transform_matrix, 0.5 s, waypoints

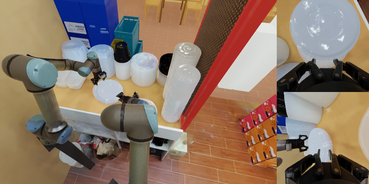R 512 119 76, 7 85 -52, -4 -52 -86, 35. L 534 365 59, 0 0 -100, -100 9 0, 70. Camera 84 -403 1011, 49 37 -79, 62 -78 2
right matrix: 0.996 -0.041 0.075 0.512 -0.085 -0.516 0.853 0.119 0.004 -0.856 -0.517 0.076; gripper: 0.035
left matrix: -0.092 -0.996 0.002 0.534 -0.996 0.092 0.003 0.365 -0.003 -0.002 -1.000 0.059; gripper: 0.070

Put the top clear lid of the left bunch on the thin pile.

right matrix: 0.996 -0.039 0.074 0.512 -0.084 -0.515 0.853 0.124 0.005 -0.856 -0.517 0.071
left matrix: -0.090 -0.996 0.003 0.533 -0.996 0.090 0.003 0.364 -0.003 -0.003 -1.000 0.058
